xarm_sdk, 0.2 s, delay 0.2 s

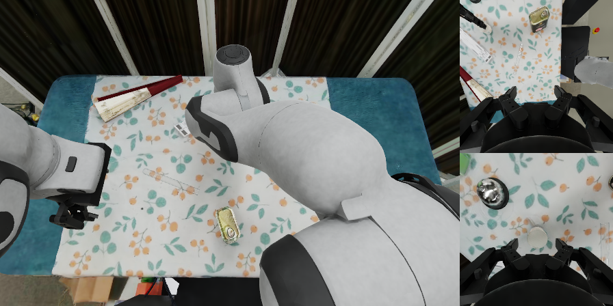R 613 -11 82, -1 0 -100, -84 55 1, 85. L 336 245 312, 1 -2 -100, -100 1 -1, 85. Camera 230 -17 820, 37 0 -93, 4 -100 1
right.set_servo_cartesian([613.0, -11.1, 82.2, 179.6, 0.0, -123.3])
right.set_gripper_position(849)
left.set_servo_cartesian([335.6, 244.9, 312.3, -179.2, -1.4, -90.5])
left.set_gripper_position(849)

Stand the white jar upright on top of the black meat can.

right.set_servo_cartesian([617.1, -9.9, 75.4, 179.8, 0.1, -123.2])
right.set_gripper_position(850)
